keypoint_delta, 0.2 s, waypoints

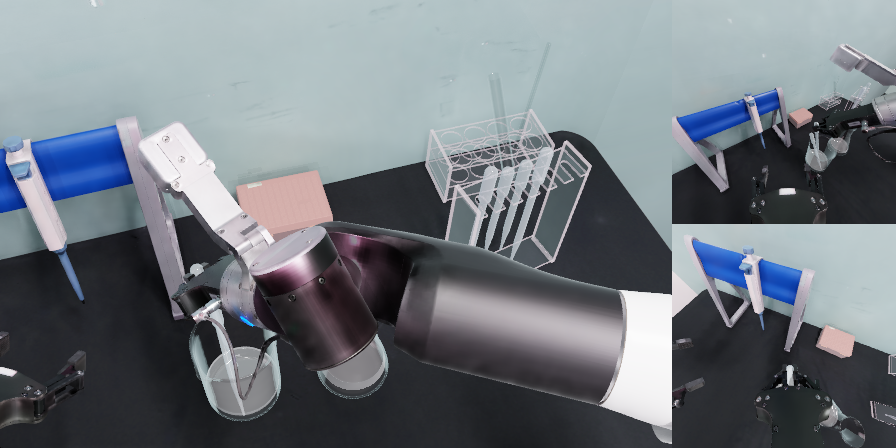R -133 598 395, -47 70 54, 75 0 66, 10. L -265 575 296, 22 51 83, 97 0 -26, 68. Camera 799, 0 79 61, 100 0 0

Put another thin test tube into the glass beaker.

R503522497504500502497500496 L500500500504500499495501501
